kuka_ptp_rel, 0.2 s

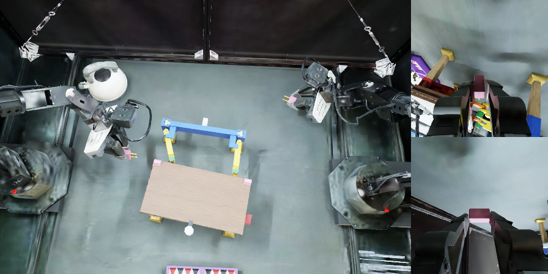R joints -75 -7 57 -103 -35 66, 257 -266 78, 27 65 -71, -92 40 2, 25. L joints 39 -15 52 -48 53 69, 57 200 108, -37 -49 -79, 93 -11 -36, 13. Camera -184 -12 924, 35 0 -94, 4 -100 1

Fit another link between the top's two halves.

R: PTP_REL {A1 4.29, A2 -4.31, A3 1.46, A4 -2.48, A5 0.68, A6 7.60}
R: GRIP(0.0)
L: PTP_REL {A1 -6.09, A2 -1.74, A3 -1.32, A4 4.51, A5 -4.01, A6 -6.78}
L: GRIP(0.0)
